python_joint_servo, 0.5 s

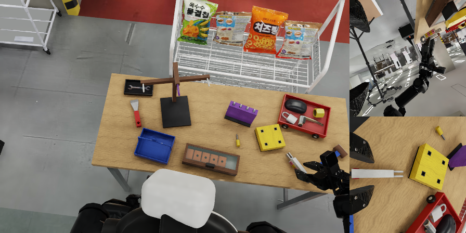R joints 40 -62 -29 -99 -30 28 47, 359 -506 40, 46 35 -82, 59 -81 -1, 45. L joints 34 4 -7 -123 15 60 -71, 133 -79 85, 3 -100 -1, -43 -2 90, 94. Camera -8 16 1328, 39 2 -92, 9 -100 2
right.servo_j([0.693, -1.078, -0.506, -1.719, -0.520, 0.486, 0.818])
right.gripper.move(0.045)
left.servo_j([0.592, 0.070, -0.129, -2.154, 0.255, 1.042, -1.241])
left.gripper.move(0.094)

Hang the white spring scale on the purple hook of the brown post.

right.servo_j([0.627, -1.093, -0.417, -1.687, -0.529, 0.475, 0.791])
right.gripper.move(0.000)
